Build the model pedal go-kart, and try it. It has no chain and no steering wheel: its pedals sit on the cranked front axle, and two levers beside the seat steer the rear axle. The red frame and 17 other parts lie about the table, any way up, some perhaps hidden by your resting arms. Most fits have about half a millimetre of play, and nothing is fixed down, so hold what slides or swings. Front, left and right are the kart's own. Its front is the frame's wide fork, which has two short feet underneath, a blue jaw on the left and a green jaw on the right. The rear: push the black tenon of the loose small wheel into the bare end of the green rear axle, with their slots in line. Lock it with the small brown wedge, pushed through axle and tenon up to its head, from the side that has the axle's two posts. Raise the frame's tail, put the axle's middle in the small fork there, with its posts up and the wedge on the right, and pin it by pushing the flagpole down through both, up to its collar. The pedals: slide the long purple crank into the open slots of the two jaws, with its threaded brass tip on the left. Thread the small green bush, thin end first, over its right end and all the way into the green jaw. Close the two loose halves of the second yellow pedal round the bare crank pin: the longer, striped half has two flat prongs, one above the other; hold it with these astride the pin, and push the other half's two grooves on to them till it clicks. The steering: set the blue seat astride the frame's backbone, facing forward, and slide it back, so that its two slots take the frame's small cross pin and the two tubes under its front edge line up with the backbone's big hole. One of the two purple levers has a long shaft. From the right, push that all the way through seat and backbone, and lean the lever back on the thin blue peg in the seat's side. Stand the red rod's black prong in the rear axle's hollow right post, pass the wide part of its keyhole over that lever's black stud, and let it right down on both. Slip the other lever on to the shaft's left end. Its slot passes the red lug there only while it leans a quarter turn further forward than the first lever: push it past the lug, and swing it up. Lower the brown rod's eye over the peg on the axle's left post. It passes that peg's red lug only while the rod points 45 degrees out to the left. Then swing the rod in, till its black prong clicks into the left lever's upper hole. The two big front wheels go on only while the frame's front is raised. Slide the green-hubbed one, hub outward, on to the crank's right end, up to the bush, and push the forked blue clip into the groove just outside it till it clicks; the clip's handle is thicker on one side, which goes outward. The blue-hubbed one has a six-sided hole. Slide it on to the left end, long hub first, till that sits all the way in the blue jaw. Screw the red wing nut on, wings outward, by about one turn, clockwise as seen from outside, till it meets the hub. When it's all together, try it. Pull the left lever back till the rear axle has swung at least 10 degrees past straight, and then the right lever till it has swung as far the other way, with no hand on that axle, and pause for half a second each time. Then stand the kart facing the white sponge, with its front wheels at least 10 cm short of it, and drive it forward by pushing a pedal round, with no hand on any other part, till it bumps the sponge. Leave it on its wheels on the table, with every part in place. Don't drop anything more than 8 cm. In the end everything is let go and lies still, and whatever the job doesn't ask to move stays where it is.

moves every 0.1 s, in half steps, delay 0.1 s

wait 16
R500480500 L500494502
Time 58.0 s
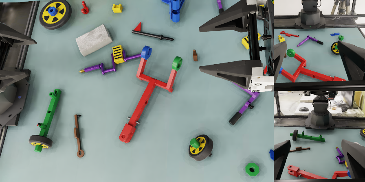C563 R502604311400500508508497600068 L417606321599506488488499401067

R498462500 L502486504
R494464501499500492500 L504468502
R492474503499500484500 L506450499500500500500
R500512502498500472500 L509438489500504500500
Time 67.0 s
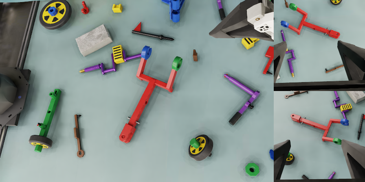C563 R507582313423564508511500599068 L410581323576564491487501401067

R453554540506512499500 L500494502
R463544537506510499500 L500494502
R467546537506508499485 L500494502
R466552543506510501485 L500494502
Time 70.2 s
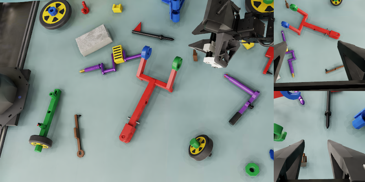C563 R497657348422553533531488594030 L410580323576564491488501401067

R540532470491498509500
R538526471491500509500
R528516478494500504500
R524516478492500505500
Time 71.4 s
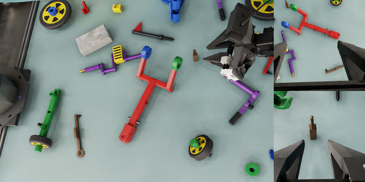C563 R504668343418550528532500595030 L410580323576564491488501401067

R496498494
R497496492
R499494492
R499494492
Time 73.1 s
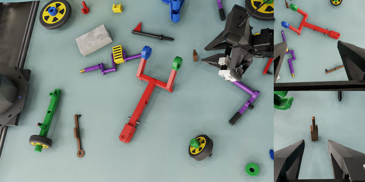C563 R503669343418550527532500595030 L410580323576564491488501401067

R502494496
R502494496
R502494496
R502494496
R502494496
R502494496
R502498498
hold
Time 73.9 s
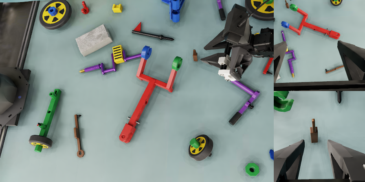C563 R503668343417549527531500595030 L410580323576564491488501401067

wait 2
R496504498500498502500
R490508501502496502500
R486512503502494502500
R483510508502494502500
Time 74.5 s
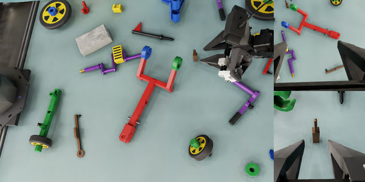C563 R502669342416548526529499596030 L410580323576564491488501401067

R487506507
R487506509
R485506511
R485506509
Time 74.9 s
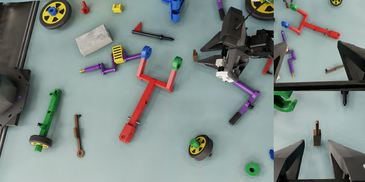C563 R500670343416548525527499596030 L410580323576564491488501401067

R490502505
R492502501
R494500501
R494500501
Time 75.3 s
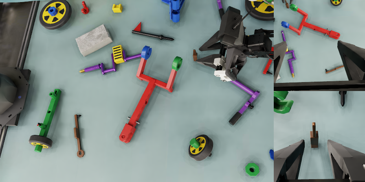C563 R500671344416548525528499596030 L410580323576564491488501401067

R494500501
R494500501
R494500501
R494500501
R494502499
R496502498
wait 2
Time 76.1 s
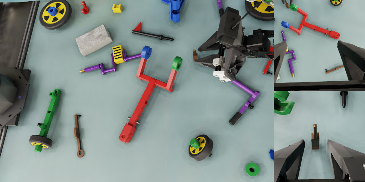C563 R499671344416547525528499596030 L410580323576564491488501401067

hold
R496502500
R492504501
R490506501
R490506503
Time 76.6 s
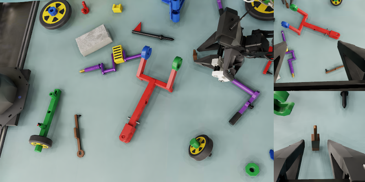C563 R498671344416548525528499596030 L410580323576564491488501401067

R490504503
R492504503
R492504503
R492504503
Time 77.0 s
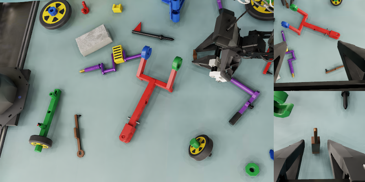C563 R497672344416548525528499596030 L410580323576564491488501401067

R494500503
hold
hold
hold
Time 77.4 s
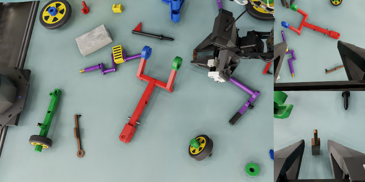C563 R496672344416547525528499596030 L410580323576564491488501401067

R498500500500498500471
R500500500500498500471
R500500500500500500485
R502500504500500500492
